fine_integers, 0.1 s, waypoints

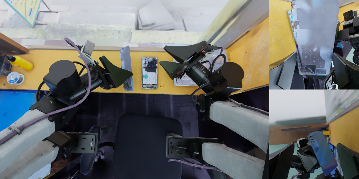R 326 -114 165, 74 66 -7, -9 0 -100, 86. L 265 36 139, 64 -70 -33, -21 -56 80, 73. Camera 108 -19 578, 22 3 -97, 4 -100 -2
32614,-11424,16466,-15046,7250,-5984,8630,26476,3619,13854,19951,1784,8705,7329

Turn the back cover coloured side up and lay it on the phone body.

32062,-10581,16995,-14972,6566,-5786,8700,26629,-378,18854,16879,2529,7194,3183
